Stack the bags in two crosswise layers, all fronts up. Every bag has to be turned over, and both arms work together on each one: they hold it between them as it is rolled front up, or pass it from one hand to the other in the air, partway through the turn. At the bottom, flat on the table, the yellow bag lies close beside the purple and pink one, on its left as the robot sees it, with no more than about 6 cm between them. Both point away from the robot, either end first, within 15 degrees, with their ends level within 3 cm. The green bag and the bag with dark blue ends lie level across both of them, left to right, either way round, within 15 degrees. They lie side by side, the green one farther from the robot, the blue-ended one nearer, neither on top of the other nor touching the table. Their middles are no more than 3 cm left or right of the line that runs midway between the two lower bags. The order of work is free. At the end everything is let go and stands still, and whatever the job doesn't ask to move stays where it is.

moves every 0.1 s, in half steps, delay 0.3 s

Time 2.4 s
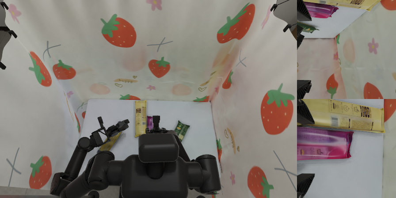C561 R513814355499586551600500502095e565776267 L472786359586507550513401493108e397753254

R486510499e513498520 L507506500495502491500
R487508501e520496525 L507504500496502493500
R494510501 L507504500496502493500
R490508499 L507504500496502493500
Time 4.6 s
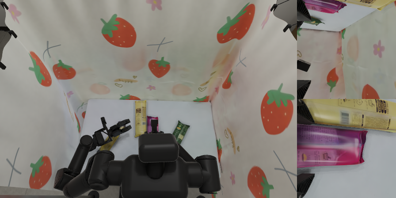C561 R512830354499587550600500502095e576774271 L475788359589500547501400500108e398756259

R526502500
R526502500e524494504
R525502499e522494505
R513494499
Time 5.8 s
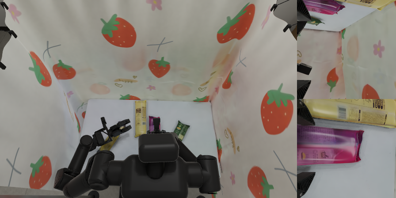C561 R515825355499587549600499502090e578773274 L475788359589500547501400500108e398756259

R487492506
R488492503
R492496502e505498511
R496500500e508496509
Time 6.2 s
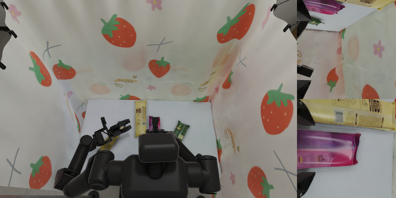C561 R513824356500587549600499502090e576774275 L475788359589500547501400500108e398756259

hold
hold
hold
hold
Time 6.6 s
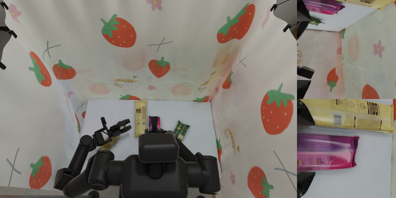C561 R511823356499587549600500502090e576773276 L475788359589500547501400500108e398756259

R503514498503500501500
R505530497
R504542491
R501544494
R501536494
R501528494
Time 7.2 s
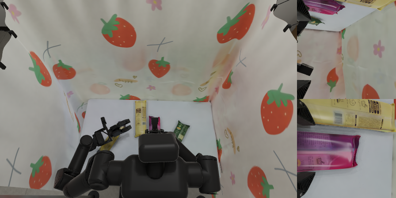C561 R512828356499586551600500502090e578773275 L475788359589500547501400500108e398756259

R500516496500498500470
R501508497500498500470
R502502499499500498477
R502502499499500498484
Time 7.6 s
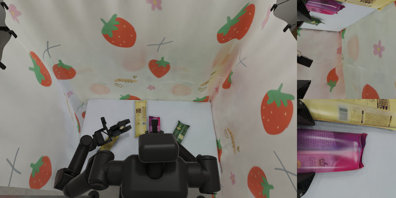C561 R512833356499586551600500503084e578773275 L475788359589500547501400500108e398756259

R500498500500500500484
R500496500500500500484
R500474500e506496510
R500452500e506496513
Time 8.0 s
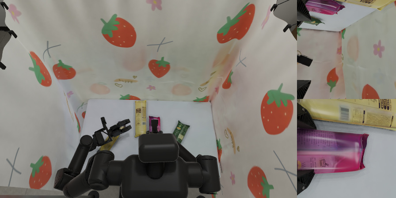C561 R512834356499586550600500503077e578773275 L475788359589500547501400500108e398756259

R492426510503500505490
R488412512503500512490
R487422513502500527490
R488436515503502536490
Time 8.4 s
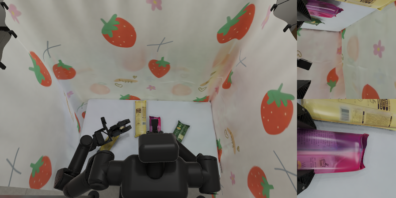C561 R513827354499587549600500503077e580773276 L475788359589500547501400500108e398756259

R495448510501504537490
R487450510501504539490
R486452511501504539490
R486456511501504539490
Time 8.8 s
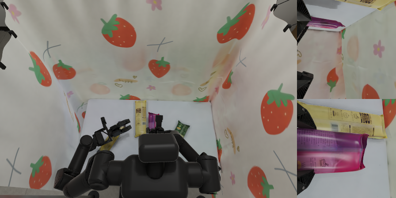C561 R509814356479585549597522503077e584772274 L475788359589500547500400500108e398756259

R481458512501502539490
R480460513501502539490
R478462514501504539490
R478466514501504539490
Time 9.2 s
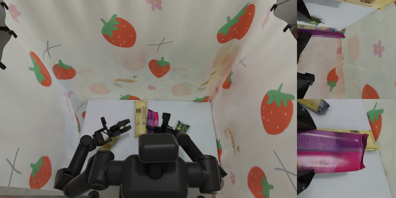C561 R505806358457576549587549501077e589770269 L475788359589500547500400500108e398756259

R473470514501504539490
R473474514501504539490
R471474513502502541490
R471476513501502539490
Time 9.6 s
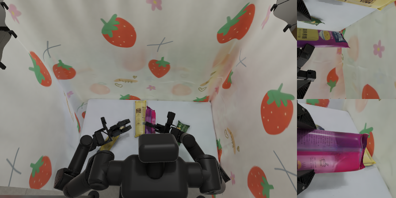C561 R500800360438560550570572500077e591770264 L475788359589500547500400500108e398756259

R472476515499504540490
R472474515500502542490
R485484509500502523490
R486484508500502523490
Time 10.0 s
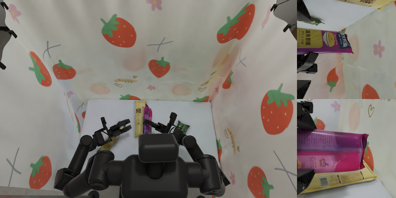C561 R494796363424540551546589500077e590770261 L475788359589500547500400500108e398756259

R477474512501502537490
R479474511502504541490
R485474509501504539490
R490476506502502534490
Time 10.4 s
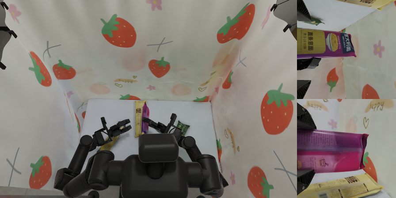C561 R490793364418523552526596500077e587771259 L475788359589500547500400500108e398756259

R494478506501502528490
R497482502501500516490
R497486502501500506490e506498506
R498486504
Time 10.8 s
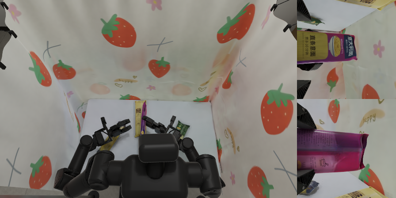C561 R488790365416503554504600500077e584772259 L475788359589500547500400500108e398756259

R497484502
R497482502
R497482502
R499486503
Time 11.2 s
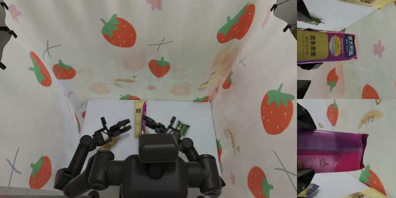C561 R488790365416502554502600499077e584772259 L475788359589500547500400500108e398756259

R499492503
R499496503
hold
hold
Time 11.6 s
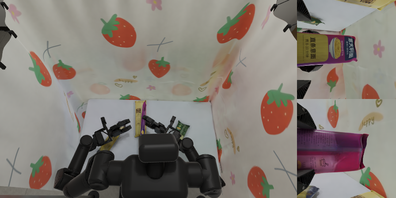C561 R488789365416501554501600500077e584772259 L475788359589500547500400500108e398756259

hold
L520500497
L540500496501500497500
L561498493
L570500495
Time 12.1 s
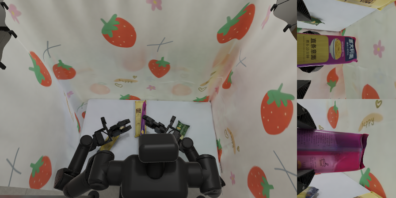C561 R488788366416501554501600500077e584772260 L476788359588501547501400500108e400757258

L546496495
Re513496506 L540496496
Re516496507 L548500498
R501502497 L546498495502502499460
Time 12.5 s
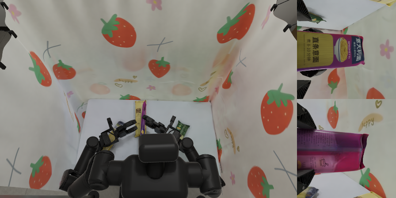C561 R488788366416501554501600500077e584772260 L488788357589499546499400500108e405761257

L531496497502502499460
L514498501500500500460
L506498501500500500473
L501498502500500500484
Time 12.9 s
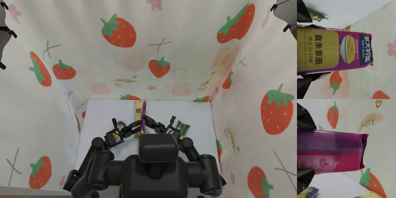C561 R488788366416500554501600500077e586772260 L495788357589499546499400500088e408763257

L500500500500500500484
R501502497500500500531 L500500500500500500484
R501502497500500500531
R518504498500500500526
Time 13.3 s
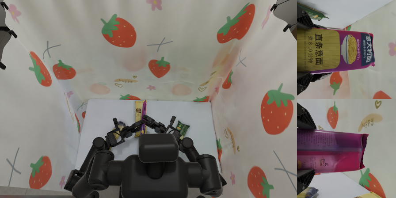C561 R488788366416500554501600500077e586772260 L496788357589499546499400500077e409764257

R536508497499500498511 L499494503
R560508498 L505494504501500506490
R571506496 L509496504502500511490
R563510499 L511494503502500508490
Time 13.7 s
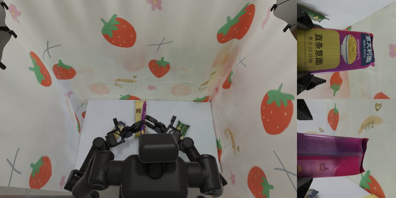C561 R491787365415499553500600501108e589771260 L496789357589500546500400500077e409764257

R562508497 L513500502503500512490
R571506496 L517502504502500518490
R579508498 L521498504502502518490
R553512498 L515494502502502511490
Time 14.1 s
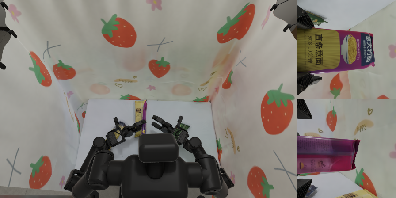C561 R503786365415499553499600501108e596767259 L498790358588508546509400500077e409764257

R553512498 L515496505503500512490
R566508497 L518504506503500520490
R583512501 L524500504502500522490
R554512500 L517496504504500514490
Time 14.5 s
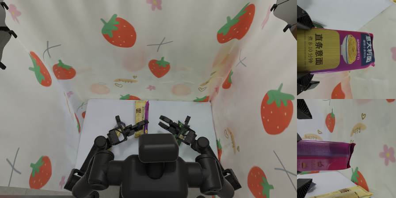C561 R514786364415498553499600501108e603763258 L500792359587519546521402500077e409764258

R553510498 L519498505505502516490
R565506495 L521508508501500525490
R567512499 L525500506503502520490
R563512499e517484497 L528502507503502524490
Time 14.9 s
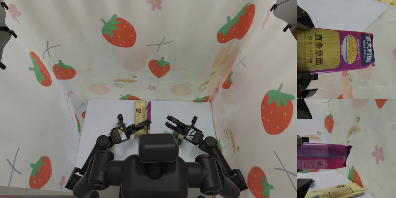C561 R526785364415498553499600501108e609759257 L503794359583531546536407499077e410765259

R566508497e517484497 L527514509502500534490
R567508501 L533510508505502535490
R558508499 L531512509505502535490
R548508498 L531514509505502535490
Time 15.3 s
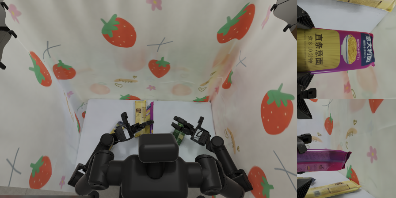C561 R539785363415499553499600501108e614755257 L507798361574548546555416499077e413767263

R544508499 L531516509505502535490
R538508498 L531520509505502535490
R535508500 L529522508505502535490
R529510498 L526526508503502536490
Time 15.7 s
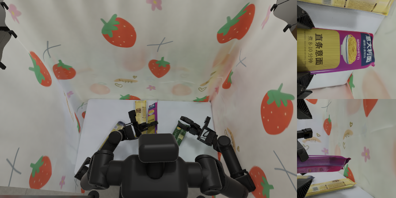C561 R548785363415499553500600501108e617751257 L512803362558566547576435498077e420771271

R526508500 L526528508503502536490
R522508501 L523530507503500536490
R521508499 L522532505501500537490
R519506500 L519534505501502537490e543498551
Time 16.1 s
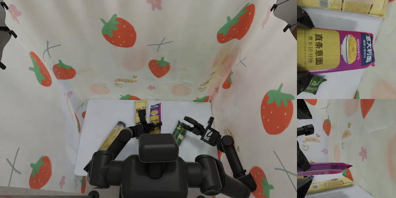C561 R553785363415499553500600501108e619749257 L516809364539579548590457496077e430773279

R519506500 L518534506503502536490e538492554
R518508498 L512538509505502539490
R519508500 L515540505502502538490
R514508501 L512540504502500522490
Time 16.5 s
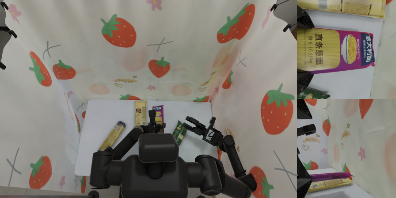C561 R556785363415499553500600501108e620748258 L519817364516586549599483496077e441774287

R512506500 L508536505501500506490
R509506499 L499534503e491494515
R509508499 L499528503e487494517
R509508499 L499520506
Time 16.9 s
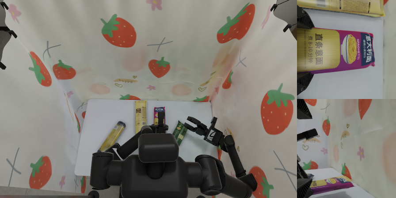C561 R557785363415499553500600501108e620748258 L521826365503587550600499495077e447773292

R507508500 L499514506
R507506500 L498512504
R507506500 L499510503
R507506500 L499510503e494494513
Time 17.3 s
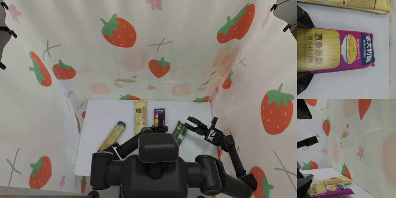C561 R558785363415499553500600501108e620747258 L522831365503587549600499495077e446772294

R504504500 L499512503e493494516
R504502500 L497508507
L499502506501500502518
L499500506501500502518
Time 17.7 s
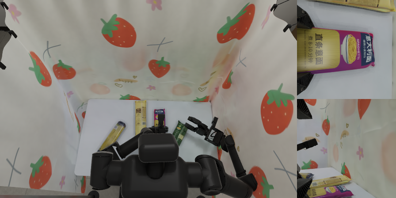C561 R559786363416500554500600501108e621747258 L522833365503587549600499496077e446772294

L498500504501500502515
L496502500501500502507e495496508
L496504500
L496504500
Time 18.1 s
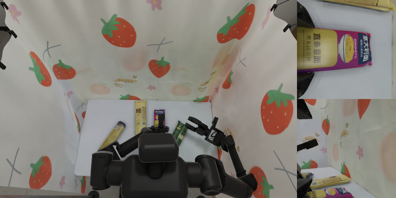C561 R559786363416500554500600501108e621747258 L522833365503587550600499495093e445771296

L496502500
hold
hold
hold
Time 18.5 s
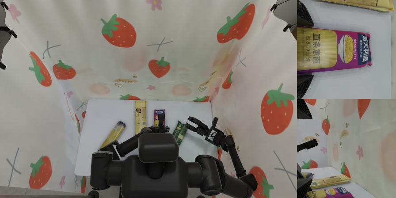C561 R559786363416500554500600501108e621747258 L522833366503587550600499495094e445771296

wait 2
L500484500
L500468500
R482502504 L498444504
R465502508 L493430507502498499500
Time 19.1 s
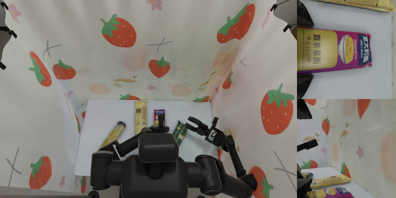C561 R559786363416500554500600501108e620747258 L521833365502587550600500496094e445771297

R466496507 L496448509
R461496510 L479460515502496499500
R448498515 L456460520500494500500e464486522
R440496513 L450456526500494500500e457482526
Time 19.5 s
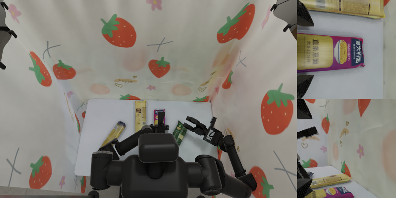C561 R555787363416501554501600500108e619749258 L521822366502586550600500497094e442770298

R438496514 L446472531503496501500
R432496516 L440486532503496501500
R429496518 L434494531500496500500
R429496518 L436500530500496500500
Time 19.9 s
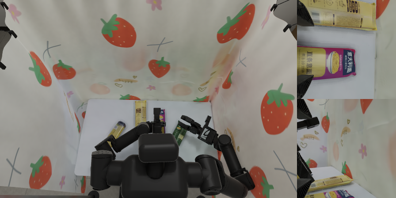C561 R545788366416501554501600500108e615753259 L511815370500587550600500500094e436768301

R431496517 L434508531
R434496515 L441510527502496499500
R457494510 L460506520
R463494509 L472510512
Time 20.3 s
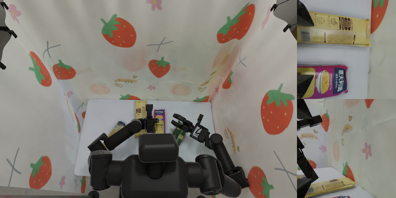C561 R532788370416501554501600500108e609759261 L498816376498587549600500503094e428765302

R466496509e472520508 L474514511
R465494508 L470518512
R473494510 L476514510499498503500
R476496507 L479512508
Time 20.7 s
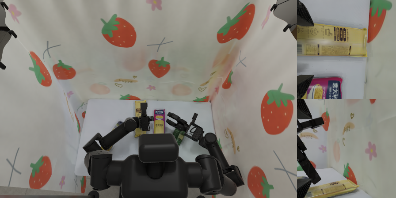C561 R524789371416501554501600500108e605762263 L490818379498587550600500504094e423764301

R480498505 L485508507
R483496503 L485506507
R484496505 L487506506
R484496505 L487506506
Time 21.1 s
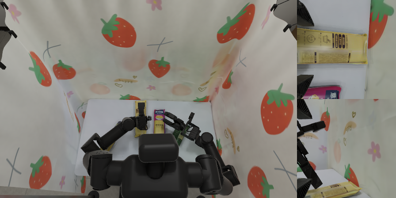C561 R520788373416500554501600500108e601765264 L487821381497587550600501505094e421763301

R484496505 L489506505
R488498503 L491506505
R492498502 L495504503e491492505
R496498500 Le491494505
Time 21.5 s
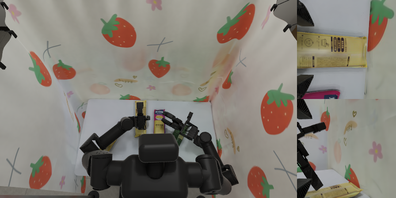C561 R518788373416500554501600500108e600765264 L484822382497587550600501505094e419762301

R497498502
R497498502
R496498500
hold
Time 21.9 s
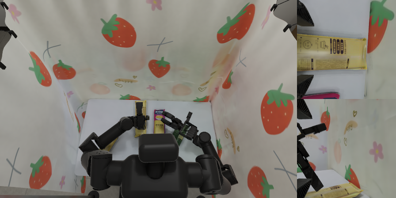C561 R517788373416500554501600500108e600766265 L484822382496587550600501505094e418762301

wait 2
L502516496501502497500
L506532494501506497500
L501548490
L500550493
L501542494
L500530496
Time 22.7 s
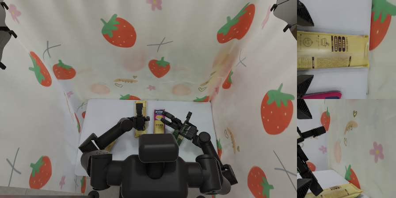C561 R516788373416500554500600500108e599766265 L485827382499586551600499503094e418762300

L499516498500500500464
L499508498498500501464
L500502500500500500470
L500502500500500500484
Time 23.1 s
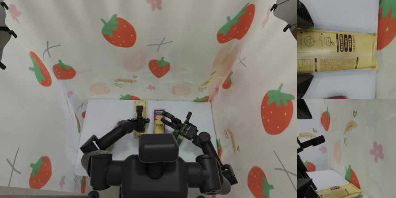C561 R516788373416500554500600501108e599766265 L485833381499586550600499503089e419763299

L500498500500500500484
L500496500500500500484
L499474498
L500452500
L506426506503500493490
L510412508504500491490
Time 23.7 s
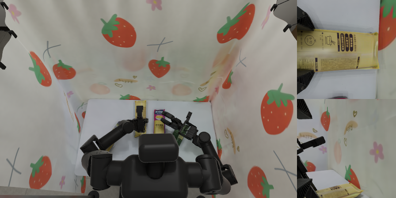C561 R516788373416500554500600501108e599766265 L484833380499587549600500503075e419763300

L510422505504500476490
L515434505506502464490
L506446499503500463490
L511450495502500461490e463494459
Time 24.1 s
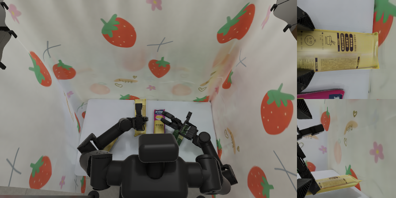C561 R516788373416500554500600501108e599766265 L486819380507587549600491502074e414761298

L516452495504500460490e469496458
L516454492502500461490
L520458490502500461490
L521458489502500461490
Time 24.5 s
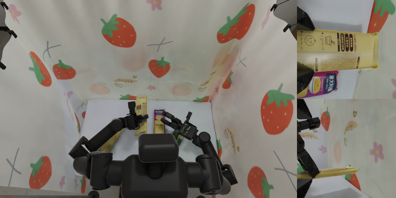C561 R516788373416500554500600501108e599766265 L489810378532581550593463501075e406758292

L524462485501500460490
L527464486501500460490
L527470483500500462490
L529470482502502461490
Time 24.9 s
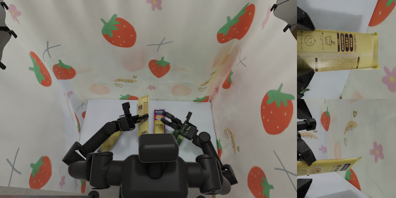C561 R516788373416500554500600501108e599766265 L494803375554568550578438500075e401757284

L529472482501502460490
L525476483499500461490
L526478484499500461490
L528478485499500461490e518518472
